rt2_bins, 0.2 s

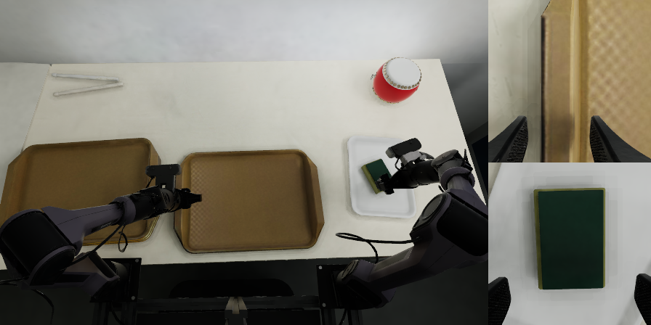R 289 -458 84, 21 10 -97, 39 -92 -1, 90. L 218 164 49, 32 -6 -95, 7 -99 9, 47. Camera -12 -13 942, 36 -1 -93, 3 -100 2

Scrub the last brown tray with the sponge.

0 128 127 105 127 128 130 41 128 128 123 127 128 128 138
